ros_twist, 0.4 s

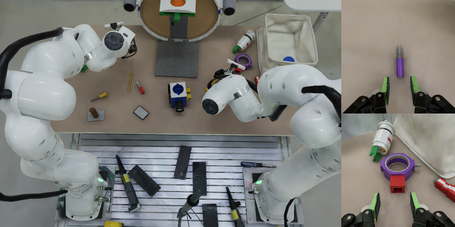R 476 -245 46, 76 -42 -49, -49 -87 -1, 52. L 576 279 54, 49 12 -86, 25 -97 1, 38. Camera -245 18 1165, 42 2 -91, 2 -100 -1

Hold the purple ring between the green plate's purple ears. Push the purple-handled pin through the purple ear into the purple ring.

right_twist: {linear: {x: 0.008, y: -0.012, z: -0.006}, angular: {x: 0.00, y: 0.02, z: -0.04}}
right_gripper: {position: 0.053}
left_twist: {linear: {x: 0.000, y: 0.000, z: 0.000}, angular: {x: 0.00, y: 0.00, z: 0.00}}
left_gripper: {position: 0.037}
